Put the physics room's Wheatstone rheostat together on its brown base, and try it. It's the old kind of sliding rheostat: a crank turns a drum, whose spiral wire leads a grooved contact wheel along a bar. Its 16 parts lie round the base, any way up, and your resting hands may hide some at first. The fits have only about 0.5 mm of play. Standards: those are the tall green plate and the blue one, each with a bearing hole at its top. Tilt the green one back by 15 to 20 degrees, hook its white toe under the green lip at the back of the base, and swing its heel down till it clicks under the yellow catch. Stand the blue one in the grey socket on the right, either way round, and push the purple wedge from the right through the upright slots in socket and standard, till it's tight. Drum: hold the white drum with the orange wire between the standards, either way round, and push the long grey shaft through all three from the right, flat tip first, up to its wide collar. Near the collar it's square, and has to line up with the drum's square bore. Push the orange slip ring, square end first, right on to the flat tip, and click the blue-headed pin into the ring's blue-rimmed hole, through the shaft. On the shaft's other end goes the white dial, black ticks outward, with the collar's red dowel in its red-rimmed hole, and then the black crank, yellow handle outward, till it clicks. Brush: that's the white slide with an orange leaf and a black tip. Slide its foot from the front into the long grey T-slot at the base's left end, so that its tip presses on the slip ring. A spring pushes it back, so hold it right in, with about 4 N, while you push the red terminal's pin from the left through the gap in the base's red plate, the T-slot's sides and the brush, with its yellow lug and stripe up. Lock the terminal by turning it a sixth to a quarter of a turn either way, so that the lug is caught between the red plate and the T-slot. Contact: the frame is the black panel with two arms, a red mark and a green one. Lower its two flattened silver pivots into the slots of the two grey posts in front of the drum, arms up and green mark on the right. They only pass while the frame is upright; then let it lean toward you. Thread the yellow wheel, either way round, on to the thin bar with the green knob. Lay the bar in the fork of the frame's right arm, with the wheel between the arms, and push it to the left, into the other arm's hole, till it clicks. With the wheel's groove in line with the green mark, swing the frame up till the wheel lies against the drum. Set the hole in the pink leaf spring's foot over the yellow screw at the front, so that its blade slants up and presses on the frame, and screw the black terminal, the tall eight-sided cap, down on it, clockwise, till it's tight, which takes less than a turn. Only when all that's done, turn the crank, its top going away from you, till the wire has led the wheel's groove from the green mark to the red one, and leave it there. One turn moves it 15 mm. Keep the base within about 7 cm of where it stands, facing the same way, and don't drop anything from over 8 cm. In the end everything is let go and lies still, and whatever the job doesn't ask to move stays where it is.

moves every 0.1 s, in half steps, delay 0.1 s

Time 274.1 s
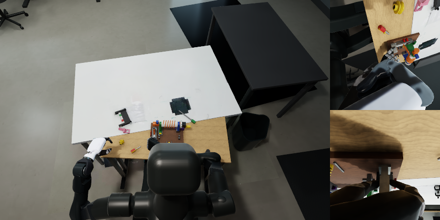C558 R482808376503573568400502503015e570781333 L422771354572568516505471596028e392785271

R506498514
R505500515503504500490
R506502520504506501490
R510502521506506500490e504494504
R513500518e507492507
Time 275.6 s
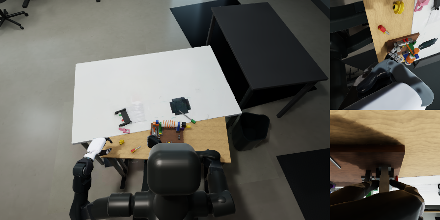C558 R482808380505573568400502505015e569779335 L422771354572568516505471596028e393785271

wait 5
R500500500500500500525 L503528511494488497507
R501500501500500500525 L506556520489476497507
R501500501500500500515 L513550515490482496505
R500486489499500501505 L523550508493486496500
R498474479 L521560507494480497500e574564507
R498466476499500504500 L528568505494478494500e599578509
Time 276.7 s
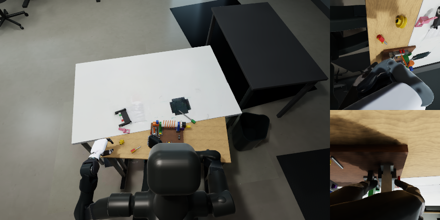C558 R483808380506573568400503506029e570779335 L422782357568570523489478597030e398790271

R504458479495502511500 L540572505493478490500
R511450483491506519500 L541572506491480492500
R517448485489508523500 L540572505491480492500e609556502
R535458486489512523500 L548568504490478490500e620552510
R556470484485514522500 L562566504487478490500
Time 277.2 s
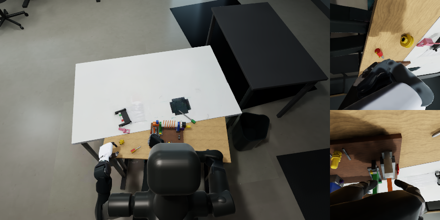C558 R485797376500577563401492510029e573778335 L426799358562571533468484594030e420804272

R562482484485514519500 L565554504488484489500
R568482487488518519500 L562536507490486490500e615526524
R573484484486518520500 L558526506490486490500e618518532
R569486483486516517500 L561516511494488489500
R573488484486518517500 L551514513496490490500
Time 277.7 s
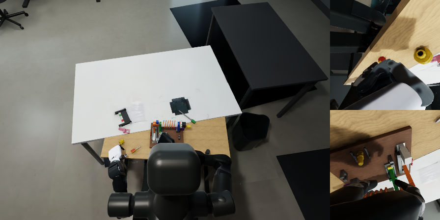C558 R499791373494583555406477524029e585781328 L437810358559572535453495588030e445811275

R575484483486518520500e550524445 L538516512497490492500e588500520
R572486483488516519500e545526441 L530516509496492493500e590496519
R574492480489516517500 L524510506498496493500
R576494476491514519500 L516500507
R580492477491516521500 L507498504e540494513
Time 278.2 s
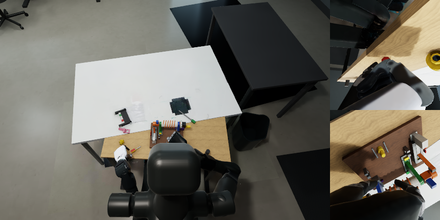C558 R515786369487587548414466538029e596784317 L443813360561571536448501585030e461811279

R553498485493512513500e528522438 L502498504e543494516
R555498483493510513500e524524432 L509496505
R559494476492510520500 L506496506
R574492474492514523500
R556500482496510513500 Le521496509
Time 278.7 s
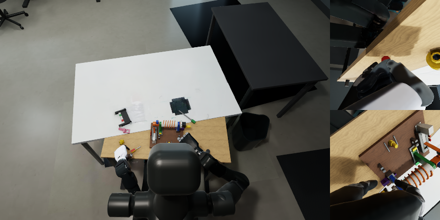C558 R529783366478586545424455548029e605787303 L444813360561571537448500586030e466810281

R558500483496510513500e527506429 Le521496509
R565494479493510519500e528506419 L504498501
R577492474492514523500
R555502480493510513500
R556502482493510513500
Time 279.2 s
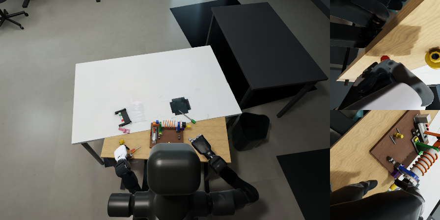C558 R543780362469584545436447555029e614786287 L443813360561570537448500585030e468810282

R563494480493508519500e525488424
R583492480492514520500e529482412
R558502483493510513500
R555504480490510513500
R563496477489510520500
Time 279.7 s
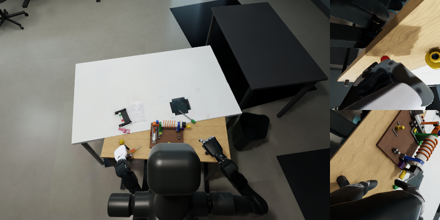C558 R556778359459580543449440562030e620782273 L443813360560571537448500585030e468810282

R570494478491512519500
R566498477482512519500
R560496474475512523500
R559490479474514522500e513474460
R558490480474516522500e509478464
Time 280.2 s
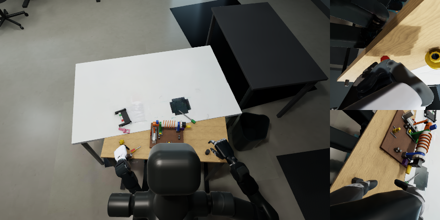C558 R569774354445575536467441573030e625774262 L443813360560571537448500585030e468810282

R552488480472516523500
R552490480472516523500
R553490482471516522500
R552492480471516522500
R535496486483510512500e507482481
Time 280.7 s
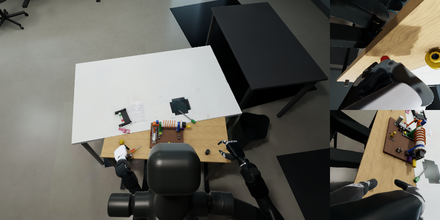C558 R581770350433569527489455589030e628768256 L443813360560571537448500585030e468810282

R532500489486510506500
R528502488485510510500
R531502488485510510500
R527504489487508507500
R522506494490506502500
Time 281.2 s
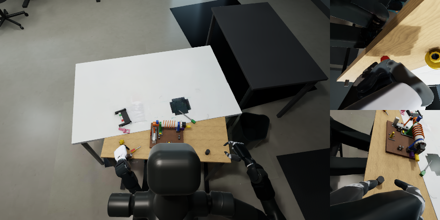C558 R589769348428566524500466594030e630763252 L443813360560571537448500585030e468810282

R518508495492506500500e511472488
R515508495494504500500e511470488
R517510494493504499500
R515510493493504499500
R510508496
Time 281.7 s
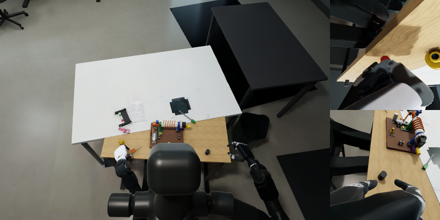C558 R592770347429567523503470595030e632759250 L443813360560571537448500585030e468810282

R504506496
R501504499e504486496
Re506486497
hold
R498502496
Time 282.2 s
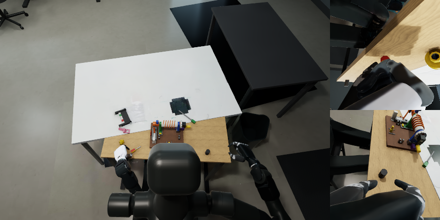C558 R594771347430567524505471596030e632757250 L443813360560571537448500585030e468810282

hold
hold
hold
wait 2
L506506503
L509512505500498500500
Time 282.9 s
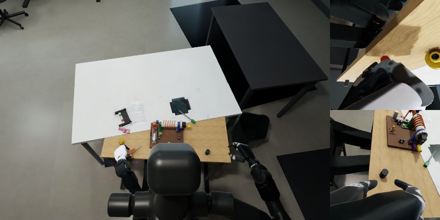C558 R594771346430567523505472596030e632757249 L443813360560571537448500585030e469810282

L511516505
L514514505
L513514504
L510514504
L510514504
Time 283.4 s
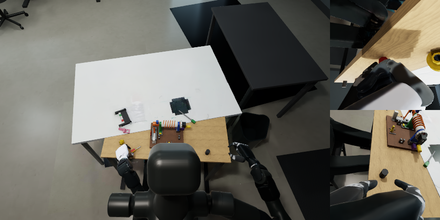C558 R594771347430567523505472596030e632757249 L446815362560570538447499585030e471809281

L507510501
L504506498
L500504497
L500504497
hold
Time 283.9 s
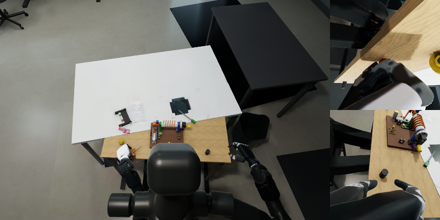C558 R594771347430567523505472596030e632757249 L446816363560571538447499585030e472809281

hold
hold
hold
L500500500500498500467
L500500500500498500467
L500500500500500500487
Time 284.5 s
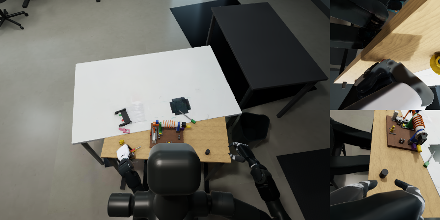C558 R594771347430567523505472596030e632757249 L446816363560571538447499585019e473809281

L500500500500500500487
L500500500500500500487
L500482500
L500464500
L499450501
L497442506
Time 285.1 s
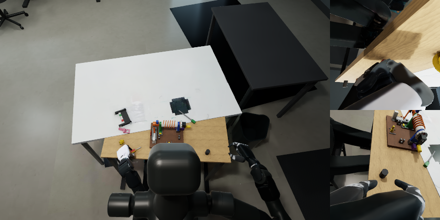C558 R594771347430567523505472596030e632757249 L447814361560571536447502585019e473809282

L496460507
L497478509e518492525
L500492506e516494515
L503494503
L503494503
